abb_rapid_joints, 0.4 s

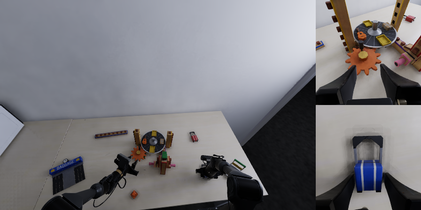R joints -11 97 -35 -1 35 -2, 221 -344 15, -2 0 -100, -13 -99 0, 54. L joints -28 86 -18 5 -32 -5, 296 133 118, 74 -44 -51, -50 -86 2, 44. Camera -40 7 971, 69 -4 -72, -3 -100 2
T_ROB_R: MoveAbsJ [-10.7,97.1,-35.3,-0.7,35.1,-2.3], vmax, fine, tool0;
T_ROB_R: g_MoveTo 53.6;
T_ROB_L: MoveAbsJ [-28.1,86.0,-17.9,5.2,-31.9,-5.1], vmax, fine, tool0;
T_ROB_L: g_MoveTo 44.4;

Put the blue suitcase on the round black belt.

T_ROB_R: MoveAbsJ [-10.8,97.3,-35.3,-0.8,34.9,-2.3], vmax, fine, tool0;
T_ROB_R: g_MoveTo 27.3;
T_ROB_L: g_MoveTo 44.9;
